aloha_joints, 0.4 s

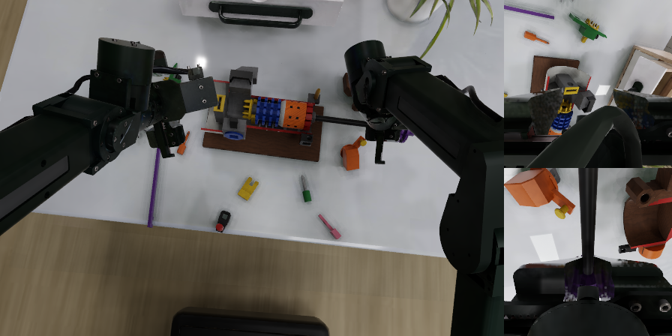R joints 11 145 106 -46 30 107, 479 -239 97, 11 -45 -89, 99 -6 16, 12. L joints -11 111 65 -8 0 66, 461 171 212, 55 -10 -83, 82 25 51, 69. Camera 207 12 773, 24 2 -97, 7 -100 0
[-0.187, 1.936, 1.140, -0.139, -0.005, 1.153, 0.82, 0.194, 2.539, 1.849, -0.811, 0.522, 1.865, 0.14]

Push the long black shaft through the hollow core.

[-0.187, 1.936, 1.140, -0.139, -0.005, 1.153, 0.83, 0.223, 2.558, 1.887, -0.847, 0.520, 1.894, 0.00]
